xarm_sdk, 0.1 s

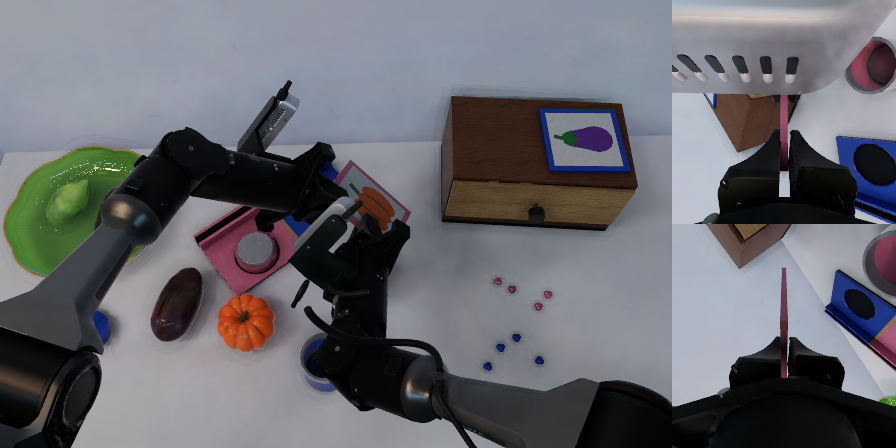R 380 -27 184, 93 -10 -36, -23 60 -77, 5. L 411 10 203, 20 -75 -64, -24 59 -77, 5. Camera 3 2 855, 49 1 -87, -1 -100 -2
right.set_servo_cartesian([380.2, -26.7, 184.1, -115.1, 32.1, -110.0])
right.set_gripper_position(42)
left.set_servo_cartesian([411.4, 10.2, 203.2, -129.6, -3.3, -162.3])
left.set_gripper_position(41)

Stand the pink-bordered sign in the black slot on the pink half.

right.set_servo_cartesian([380.2, -26.9, 184.2, -115.0, 32.1, -110.0])
right.set_gripper_position(0)
left.set_servo_cartesian([411.5, 9.9, 203.3, -129.6, -3.3, -162.5])
left.set_gripper_position(0)
